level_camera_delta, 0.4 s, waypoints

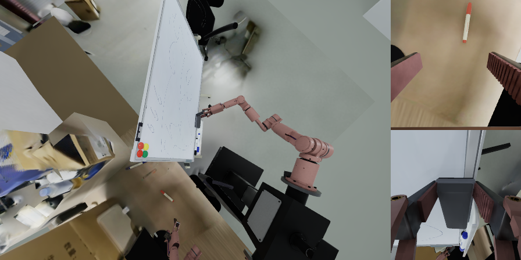R 23 1036 223, -90 32 -29, 37 92 -13, 46. L -170 995 -555, -23 96 17, 52 -2 86, 81. Camera 1224, -1 99 11, 100 1 0

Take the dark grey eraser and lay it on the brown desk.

R584393492501500500487
